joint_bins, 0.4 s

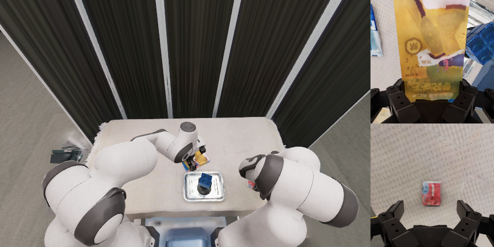R joints 19 -1 -49 -165 1 164 -149, 304 -425 65, 1 1 -100, 95 -30 1, 85. L joints -44 -9 8 -145 0 135 -19, 353 -15 200, -3 -1 -100, -88 -47 3, 75. Camera -84 -8 1099, 63 1 -78, 1 -100 0

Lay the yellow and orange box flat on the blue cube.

127 124 127 126 124 128 131 255 121 125 113 123 123 129 97 105
